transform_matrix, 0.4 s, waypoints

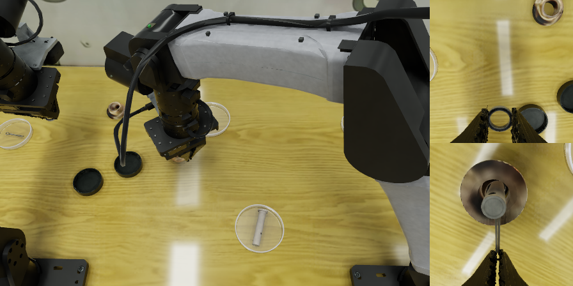R 208 60 63, -2 -2 -100, 53 -85 0, 5. L 254 296 122, 20 -1 -98, -6 -100 0, 20. Camera -86 1 564, 54 2 -84, 2 -100 0
right matrix: 0.849 0.528 -0.019 0.208 0.528 -0.849 -0.015 0.060 -0.025 0.003 -1.000 0.063; gripper: 0.005
left matrix: 0.977 -0.062 0.204 0.254 -0.061 -0.998 -0.011 0.296 0.204 -0.002 -0.979 0.122; gripper: 0.020

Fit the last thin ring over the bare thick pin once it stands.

right matrix: 0.767 0.640 -0.039 0.204 0.639 -0.768 -0.036 0.052 -0.053 0.002 -0.999 0.069; gripper: 0.000
left matrix: 0.977 -0.062 0.204 0.254 -0.062 -0.998 -0.011 0.296 0.205 -0.002 -0.979 0.122; gripper: 0.000
